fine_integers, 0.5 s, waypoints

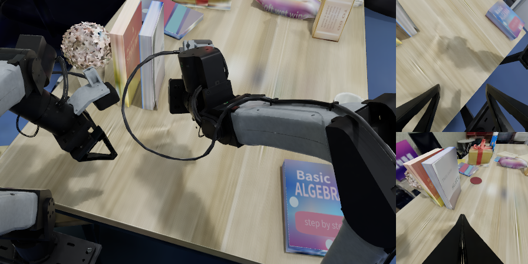R 345 76 175, 79 41 -46, 44 -89 -5, 0. L 183 197 128, 31 -53 -79, -64 -73 24, 80. Camera -230 -61 696, 66 12 -75, 26 -96 8
34548,7635,17499,-24118,-5297,-14522,0,18295,19663,12833,24875,-8311,6810,7966

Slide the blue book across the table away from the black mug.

32760,-11693,13137,-25980,-8864,-8310,92,21507,5027,10738,24083,-13519,4917,7850
